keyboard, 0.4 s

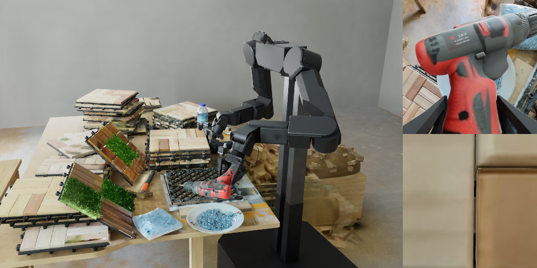R 43 812 2026, -38 92 -6, -13 0 99, 100. L 94 691 1407, -40 83 -39, -70 -1 71, 57. Camera 878, 0 34 94, 100 0 0

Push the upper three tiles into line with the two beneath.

R> a6 w2 L> x41
